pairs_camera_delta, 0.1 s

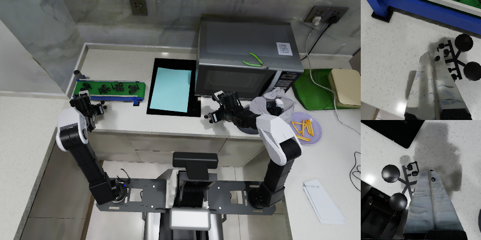R 178 -41 974, -28 -15 95, 90 -37 21, 4. L -447 -70 1015, -22 -37 90, 96 -22 14, 4. Camera 970, 2 -46 -89

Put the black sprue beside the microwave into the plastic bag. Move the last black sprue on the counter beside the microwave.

R: position x=+21 y=-10 z=-16 rotation rx=+0.5 ry=+1.2 rz=+2.2 grip=-4 | L: position x=+38 y=+5 z=+0 rotation rx=-0.1 ry=+2.3 rz=+4.4 grip=-4
